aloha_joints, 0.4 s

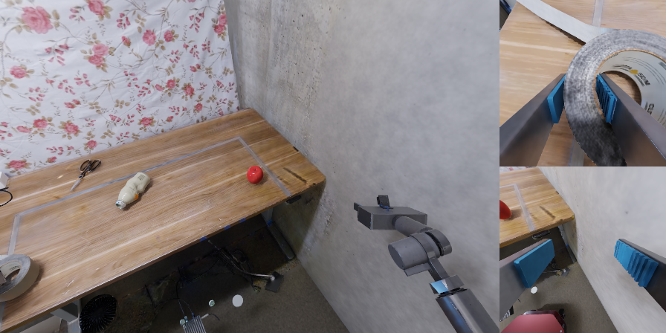R joints 115 -86 73 77 -7 -53 -159, 526 -393 185, 76 -3 -65, -3 -100 2, 74. L joints -90 -65 58 -59 -25 36 6, 326 810 53, 49 38 -79, 61 -80 -1, 33. Torso joints 388. Base. Head 0 45. Camera 60 0 831, 71 0 -70, 0 -100 0
[-1.572, -1.142, 1.007, -1.034, -0.433, 0.634, 0.101, 0.44, 1.999, -1.508, 1.273, 1.350, -0.128, -0.927, -2.767, 1.00, 0.388, 0.000, 0.000, 0.000, 0.000, 0.781]

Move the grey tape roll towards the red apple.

[-1.479, -1.163, 0.896, -1.444, -0.383, 0.967, 0.021, 0.00, 1.999, -1.508, 1.273, 1.350, -0.128, -0.927, -2.767, 1.00, 0.388, 0.000, 0.000, 0.000, 0.000, 0.781]
